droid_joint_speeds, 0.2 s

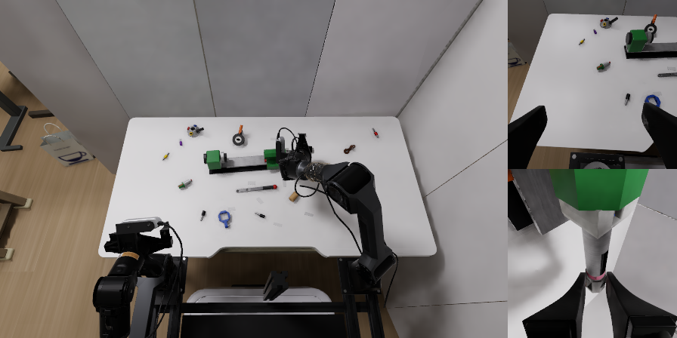R joints 39 124 -68 -76 53 14, 428 -176 79, 65 -44 -62, 71 6 70, 21. L joints -2 0 -28 4 71 -6, 89 320 245, 77 4 -64, 7 -100 2, 100. Camera -126 32 1012, 46 0 -89, 0 -100 0

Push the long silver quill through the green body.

[0.06, 0.04, -0.08, 0.07, 0.05, -0.04, 1.00, 0.00, 0.00, 0.00, 0.00, 0.00, 0.00, 0.00]
